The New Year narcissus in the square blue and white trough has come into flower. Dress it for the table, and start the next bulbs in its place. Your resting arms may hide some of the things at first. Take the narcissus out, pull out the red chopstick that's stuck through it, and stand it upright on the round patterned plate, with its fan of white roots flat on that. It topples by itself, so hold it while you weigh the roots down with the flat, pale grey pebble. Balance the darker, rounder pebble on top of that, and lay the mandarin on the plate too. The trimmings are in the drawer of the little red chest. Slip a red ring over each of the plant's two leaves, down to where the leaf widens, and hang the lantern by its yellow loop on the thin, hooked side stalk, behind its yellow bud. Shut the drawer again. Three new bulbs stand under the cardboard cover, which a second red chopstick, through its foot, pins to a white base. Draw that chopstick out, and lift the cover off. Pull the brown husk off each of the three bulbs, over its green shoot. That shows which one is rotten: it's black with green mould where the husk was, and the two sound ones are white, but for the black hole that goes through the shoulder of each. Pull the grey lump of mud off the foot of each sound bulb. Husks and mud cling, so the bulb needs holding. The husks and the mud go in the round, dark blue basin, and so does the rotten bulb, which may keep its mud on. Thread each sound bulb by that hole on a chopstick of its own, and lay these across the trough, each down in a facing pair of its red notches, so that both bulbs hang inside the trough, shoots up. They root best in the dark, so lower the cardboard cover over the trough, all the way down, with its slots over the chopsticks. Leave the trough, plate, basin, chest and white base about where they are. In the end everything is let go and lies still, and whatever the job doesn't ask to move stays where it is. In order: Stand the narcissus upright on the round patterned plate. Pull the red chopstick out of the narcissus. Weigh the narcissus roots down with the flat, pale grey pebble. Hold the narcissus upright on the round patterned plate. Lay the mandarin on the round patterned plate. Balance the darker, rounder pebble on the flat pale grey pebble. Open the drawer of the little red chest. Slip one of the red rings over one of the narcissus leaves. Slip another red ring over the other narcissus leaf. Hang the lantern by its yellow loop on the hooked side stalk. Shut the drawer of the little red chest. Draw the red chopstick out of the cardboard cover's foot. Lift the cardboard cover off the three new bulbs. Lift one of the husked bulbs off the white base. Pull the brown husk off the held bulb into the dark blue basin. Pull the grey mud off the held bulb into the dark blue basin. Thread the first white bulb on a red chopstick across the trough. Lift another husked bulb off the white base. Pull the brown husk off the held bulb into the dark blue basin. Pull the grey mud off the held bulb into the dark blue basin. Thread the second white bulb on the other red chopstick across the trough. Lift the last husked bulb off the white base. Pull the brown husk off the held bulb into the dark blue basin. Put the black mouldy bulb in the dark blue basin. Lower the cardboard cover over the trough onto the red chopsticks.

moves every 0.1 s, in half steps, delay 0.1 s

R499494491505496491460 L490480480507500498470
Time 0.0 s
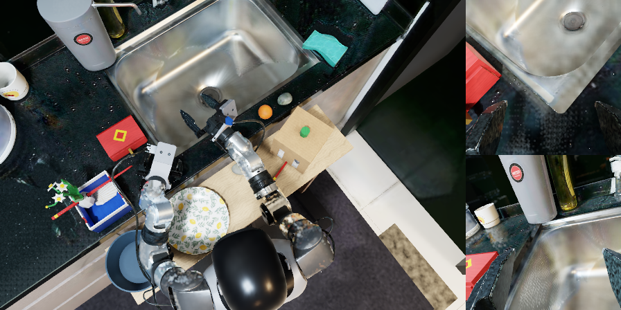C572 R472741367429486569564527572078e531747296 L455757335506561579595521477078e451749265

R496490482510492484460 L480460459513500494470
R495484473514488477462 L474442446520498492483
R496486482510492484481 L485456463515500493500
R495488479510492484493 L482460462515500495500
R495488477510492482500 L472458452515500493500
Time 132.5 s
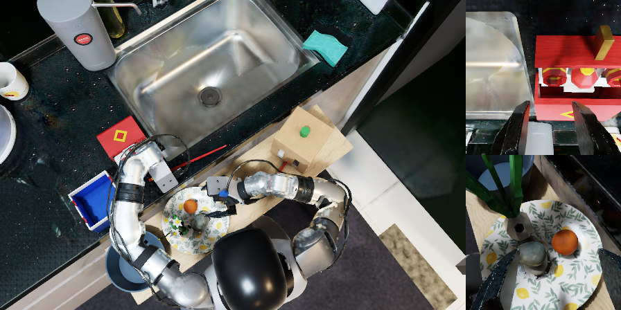C572 R480762304412544482483505598070e562740301 L441750337471588538418498443037e445710276

R478448569499498534468 L494506498
R476444568498494535468 L492506497
R478446564500496532481 L494504498
R479448565499496534500 L494504498
R481448561499496534500 L494504498
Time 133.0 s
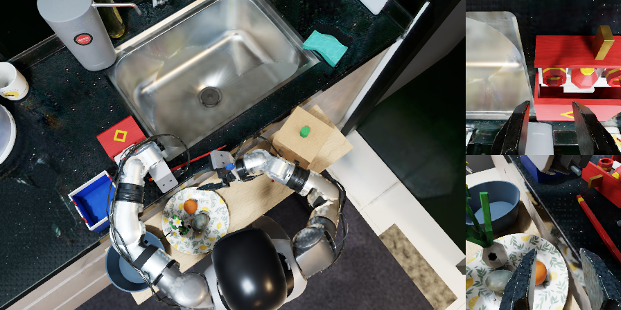C572 R475753316405522477477505597038e557740303 L441750337472588538418498443037e445710276

R482448564500498532500 L494504498
R490462545502500520500 L494504498
R493468538500500517500 L494504498
R493466532500498517500 L496504499
R491466533500498517500
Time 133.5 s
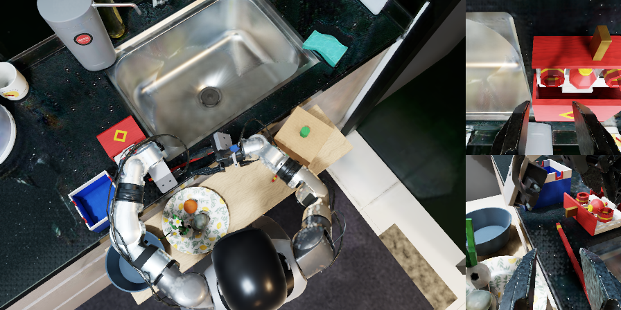C572 R471747324404506474475504597038e551740305 L441750336471588537418497442037e445710276

R492468529501500515500
R493470525502500513500
R495470521502500511500
R493470519502498511500
R493472519500498511500
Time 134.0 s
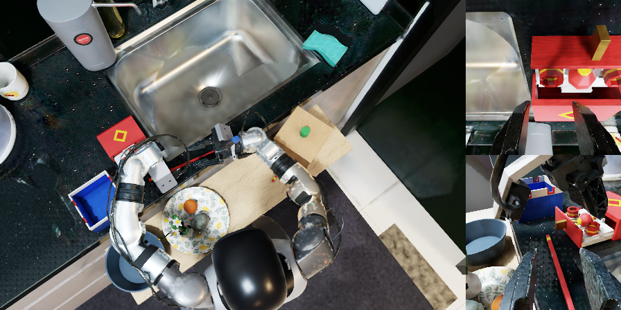C572 R470745328404499474474503596038e546739306 L440751336470588537418497442037e445710276

R493472519500498513500
R495476515501500509500
R497478509502500507500
R498480506504500506500
R497480503505500504500
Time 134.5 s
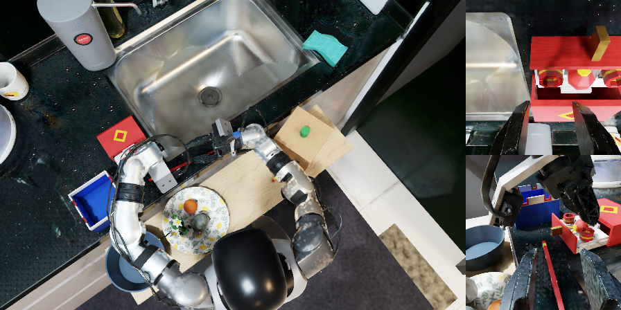C572 R470744330404496473473503596038e543738307 L440751336470588537418497442037e445710276

R495480502
R495480502
R496482501
R496482501
R496482501
R496482501
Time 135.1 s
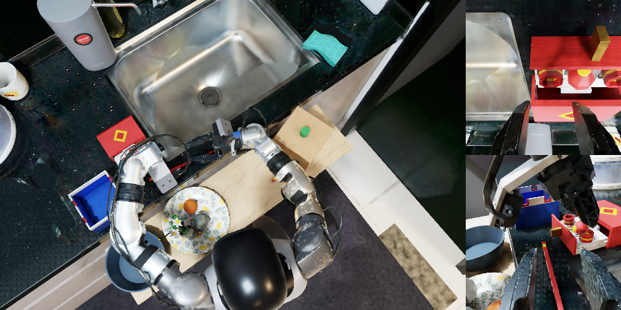C572 R470743330404495473473502596038e543738307 L440751336470588537418497442037e445711276

R497482501
R497482501
R497482503
R495484502
R497484503
R497484503
R495482502
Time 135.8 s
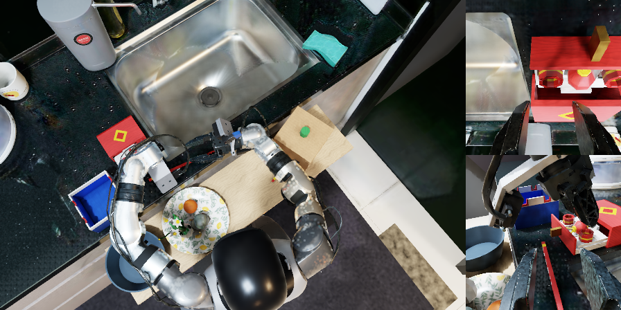C572 R470743330404495473473503596038e543738307 L440751336470588537418497442037e445711276

R495482502
R495482502
R497482503
R497482501
R496482501
R495482502
R496484501
R497484501
R495484502
R496484501 L498512499500498500495
R497484503 L497522501500498500495
R497484503 L499520504
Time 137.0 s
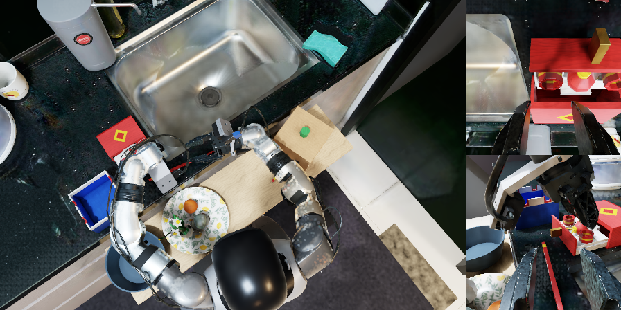C572 R470743330404495473473502596038e543738307 L440753336470588537419497442033e445711276

R497484503 L497514503
R497484503 L497514503
R497482503 L497516503
R497482503 L497510503
R497482503 L497510503
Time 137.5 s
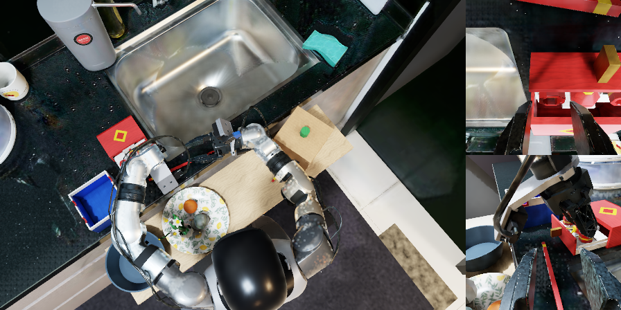C572 R470743330404495473473503596038e543738307 L440756337470588537419497442033e445713277

R497482503 L497512503
R497482503 L495512502
R497484503 L497506501
R497482503
R497482503
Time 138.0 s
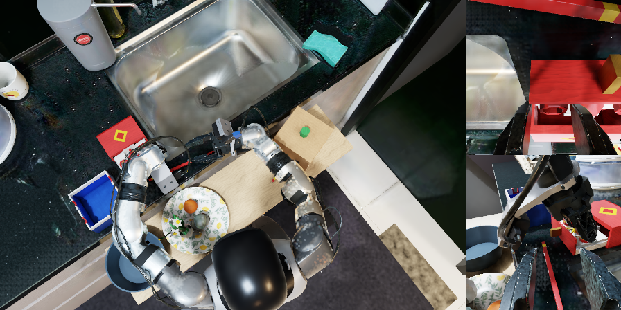C572 R470743330404495473473503596038e543738307 L440758337470588537419497442033e445714277

R497482503
R497482503
R497482501
R497486501
R496488501
